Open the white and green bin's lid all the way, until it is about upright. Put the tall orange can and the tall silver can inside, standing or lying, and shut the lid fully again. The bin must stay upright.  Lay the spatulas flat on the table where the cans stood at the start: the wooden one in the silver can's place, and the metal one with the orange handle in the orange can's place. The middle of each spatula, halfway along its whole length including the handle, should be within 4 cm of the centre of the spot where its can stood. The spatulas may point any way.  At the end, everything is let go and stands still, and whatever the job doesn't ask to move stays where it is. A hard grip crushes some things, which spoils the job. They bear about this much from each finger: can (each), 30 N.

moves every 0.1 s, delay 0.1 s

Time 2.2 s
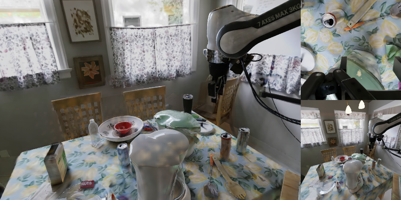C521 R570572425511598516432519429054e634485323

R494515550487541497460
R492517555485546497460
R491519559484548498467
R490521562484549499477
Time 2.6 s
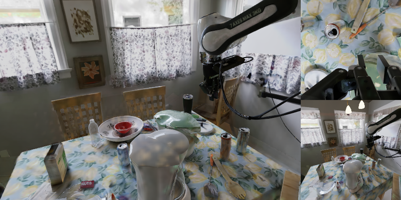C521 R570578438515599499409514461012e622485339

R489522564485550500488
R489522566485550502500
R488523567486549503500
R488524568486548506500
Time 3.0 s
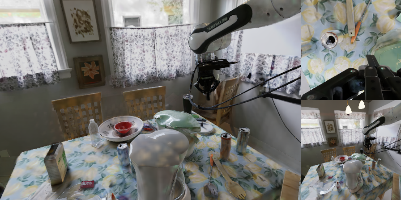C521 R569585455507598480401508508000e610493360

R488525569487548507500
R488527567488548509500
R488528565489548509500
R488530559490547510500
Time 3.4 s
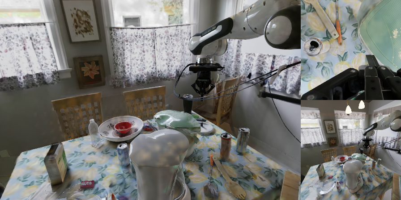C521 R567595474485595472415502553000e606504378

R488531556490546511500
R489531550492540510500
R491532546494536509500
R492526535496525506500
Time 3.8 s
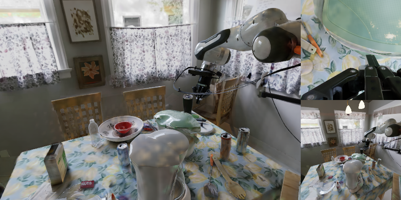C521 R565605487464590475444500583000e607513388

R492520526498517504500
R492509517499509502500
R493501512499506501500
R494496509499504501500
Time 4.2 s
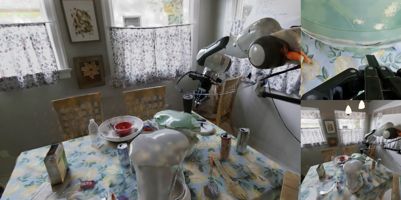C521 R564612492459589478454501589000e607518392

R494495507499503501500
R495496506
R495497505
R496498504
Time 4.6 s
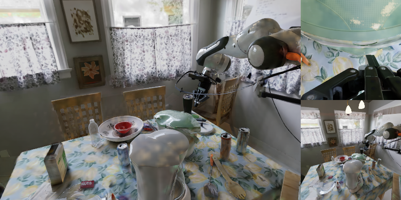C521 R564611493458589479456500590000e607518392

R498498502
hold
R501499498
R501499498
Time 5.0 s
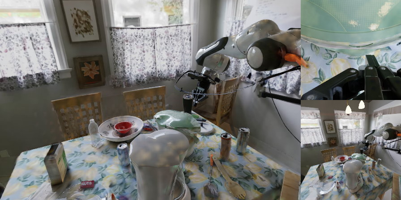C521 R563611494458588479457501590000e607519393

R501499498
hold
hold
hold
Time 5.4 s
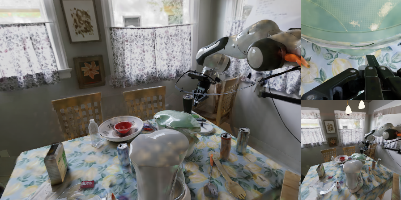C521 R563611494458588479457501590000e607520394

R499506499500499502500
R499513498498499504500
R498530497496497510500
R499546497494496514500
R497558498493494517500
R496564498493494518500
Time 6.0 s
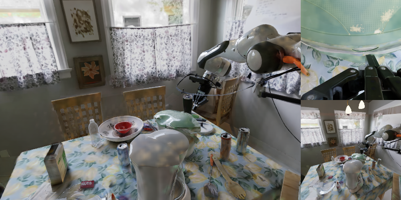C521 R562620492449581472456502590000e609526397

R487556496495494514500
R480546494497495510500
R478529495500496506500
R478516495501497503500
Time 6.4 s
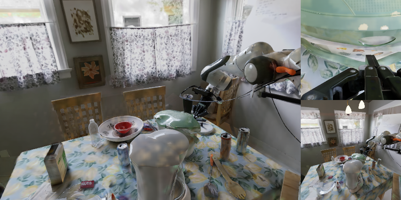C521 R559636489440572465453503588000e612536403

R486506499502498501500
R493503501503499500500
R497497502503499499500
R499493502503499499500
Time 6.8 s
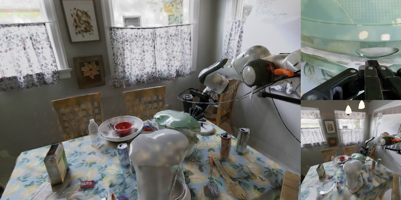C521 R555637488439571464452502587000e611538404

R500485502503499499500
R500478501
R501469499
R502463497502499497500
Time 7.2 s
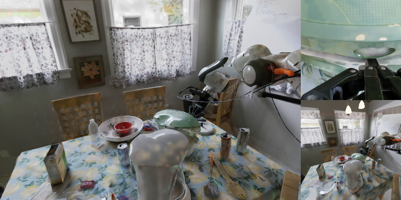C521 R555633490439571466451500587000e611537403

R502455495502499496500
R502451493501499494500
R501446489502499492500
R498442487502499491500
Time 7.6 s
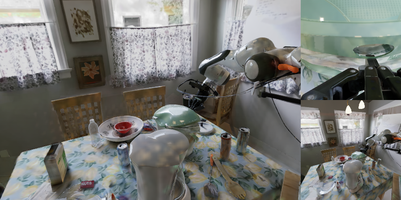C521 R554619491439572467451498587000e611531401

R492440482502499491500
R488439478502500490500
R483441474502500490500
R480443472503500490500
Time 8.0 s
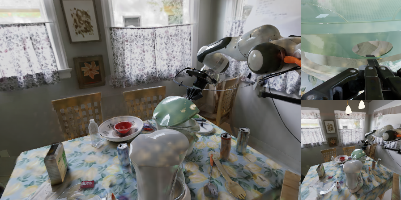C521 R549600490443576469451499587000e609522396

R475448469503500490500
R472452468503500490500
R468457466503500490500
R466461465503500491500
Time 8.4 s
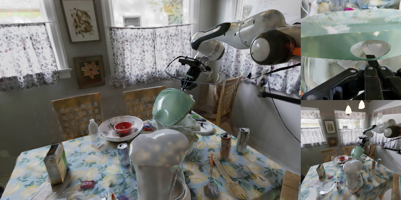C521 R538583483448580471450499587000e606514388

R466469465503500491500
R467475467503501492500
R472483472503501492500
R476489477503501493500
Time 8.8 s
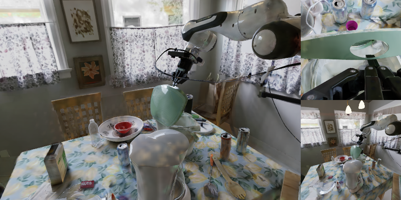C521 R525573474452583471449501586000e602509383

R484495483503502495500
R489498489503502496500
R497501494503502497500
R501502496503502497500
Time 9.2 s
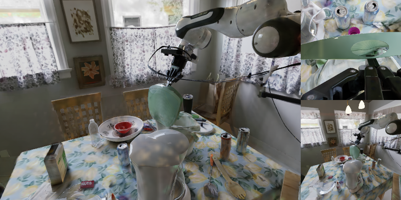C521 R520571470454584471449502586000e600508380

R503503497503502497500
R503503497503501497500
R503503497503501497500
R503502497503501498500
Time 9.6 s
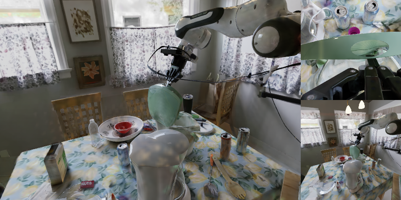C521 R520571470455585472450502586000e600507380

R502502496502501498500
R502502496
R502502497
R502502499
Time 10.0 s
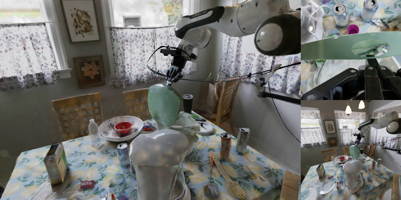C521 R520571469456586474450501587000e600506378

R502502500
R501501501
hold
hold
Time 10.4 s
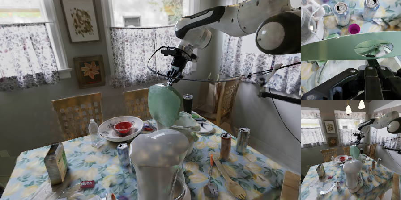C521 R521571469456586474451502587000e600505378

hold
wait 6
R507498505500500500540
R515497508501500500540
R537500512501500500540
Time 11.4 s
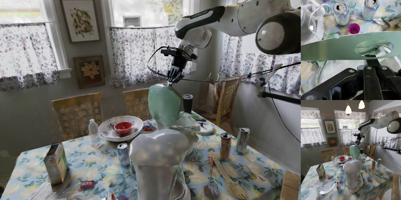C521 R522571470456586474451502587013e601505378

R556504512501499500540
R576512508501499499540
R589520501500498498540
R593526492500498498540
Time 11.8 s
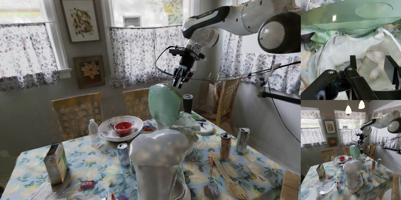C521 R539574476457587477453500588052e605504378

R592530485500498498536
R588535480501498498526
R585538477502498498517
R583542475502498498507
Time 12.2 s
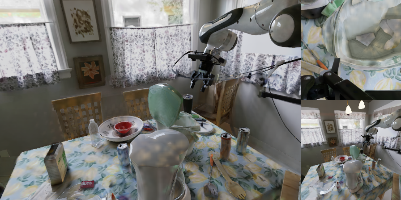C521 R566583475460589477453502588088e612500375

R581543474502498499500
R580545474502498499500
R579546474503499499500
R577549475503499499500
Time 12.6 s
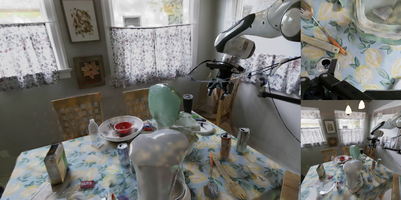C521 R591596471462590478454502589088e617497372

R574551475503499499500
R571552475502498499500
R569554477502498499500
R559551481502498499500
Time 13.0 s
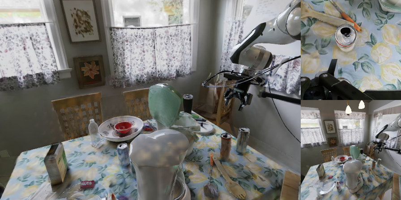C521 R613611465462590480455501589088e622497373

R551549485
R535539489
R522531493
R510520497
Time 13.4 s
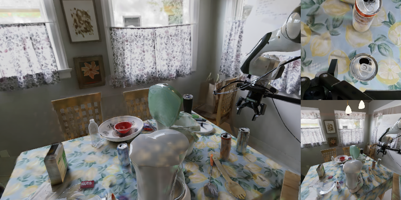C521 R627623461464591480455502589088e624499375

R503511499
R500506500
R499504500
R499504500
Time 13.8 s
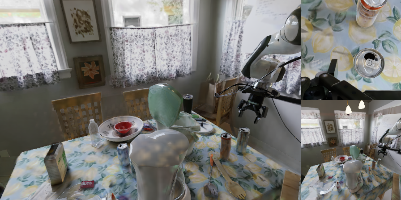C521 R628625461465591480454502589088e624500377

R499504500
R499504500
R500504499
R500503499
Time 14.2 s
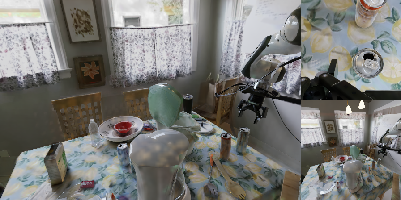C521 R628625461464591480454501589088e625500377

hold
hold
hold
hold
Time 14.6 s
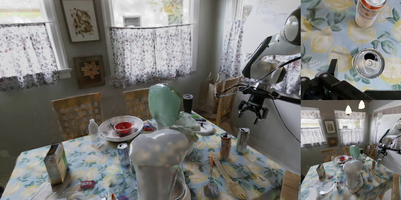C521 R628626461463591480453500588088e625500377

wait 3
R499505501
R499512502
R498527503
R498540504
R499545503
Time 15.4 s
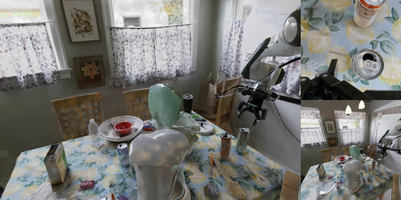C521 R627630462463591481454500589088e624502379

R500544502
R501534503
R501525504
R501513505
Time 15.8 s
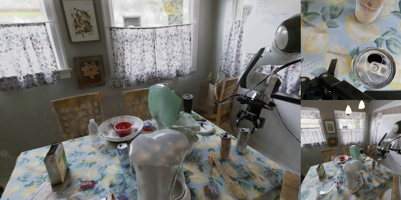C521 R627642461463591480454501589088e624506384

R501505506
R501501506
R501500506
R500500506
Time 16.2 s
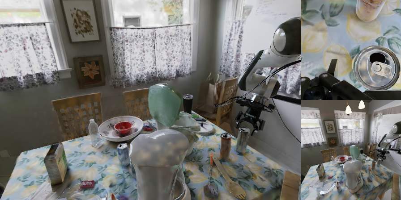C521 R627644461463591481454500589088e624507386

R500501504
R500501503
hold
hold
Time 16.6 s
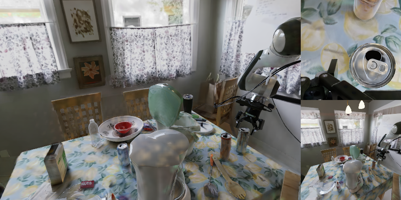C521 R627644462464591481454500589088e624508386

hold
R499499498
R499498498
R499498498
R499498498
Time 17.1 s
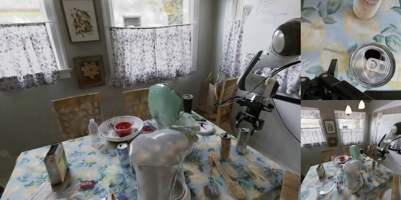C521 R627644462464591481453500589088e624508387

R500498499
hold
hold
hold
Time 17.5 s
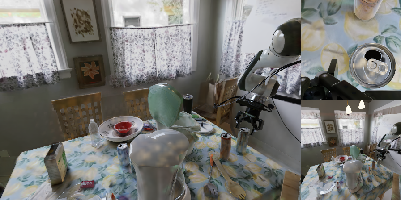C521 R627644462463591480453500589088e624508387

hold
R500499499500500500468
R500499499500500500468
R500499499500500500471
R500499499500500500482
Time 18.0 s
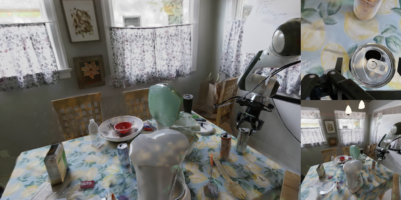C521 R627644462463591480453500589064e624508387

R500499499500500500492
hold
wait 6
R499493499
R498487500
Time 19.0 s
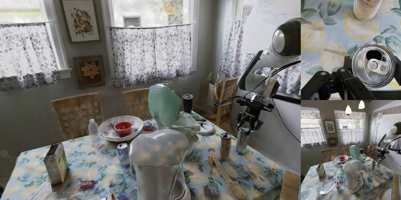C521 R627644462463591480453500588057e624507386

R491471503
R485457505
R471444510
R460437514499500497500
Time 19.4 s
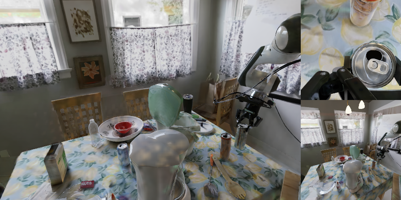C521 R623634464461590481453498588057e623504382

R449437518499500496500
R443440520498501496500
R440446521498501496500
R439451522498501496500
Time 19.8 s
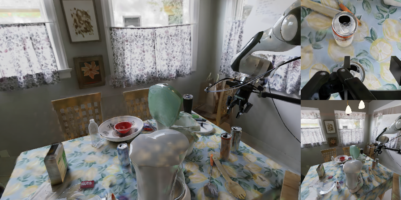C521 R606614469460590481452497588057e620499376

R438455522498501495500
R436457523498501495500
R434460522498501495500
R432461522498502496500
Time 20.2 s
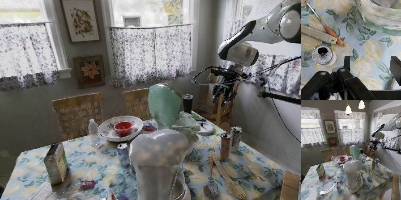C521 R585598474461590481452497587057e616498374

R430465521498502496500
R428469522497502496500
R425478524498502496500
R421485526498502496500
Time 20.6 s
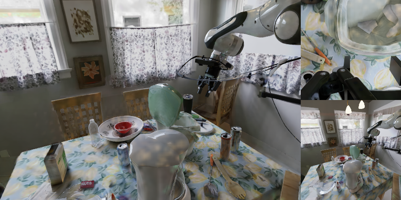C521 R564584478460590480452498587057e611500375

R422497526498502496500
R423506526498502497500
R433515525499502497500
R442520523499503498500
